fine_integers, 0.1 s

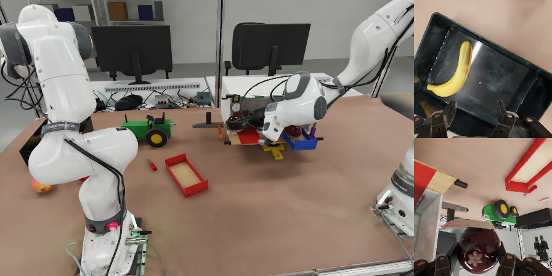R 297 59 261, 69 56 -46, -63 78 0, 55. L 592 874 189, 1 1 -100, -86 -52 -1, 59. Camera -546 287 723, 84 -11 -53, -13 -99 1
29705,5933,26137,-6919,19529,4211,5509,59186,87410,18947,-27240,15398,-14,5944

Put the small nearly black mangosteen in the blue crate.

27725,4104,27616,-6872,19538,3966,1464,59179,87417,18942,-27240,15398,-15,5964
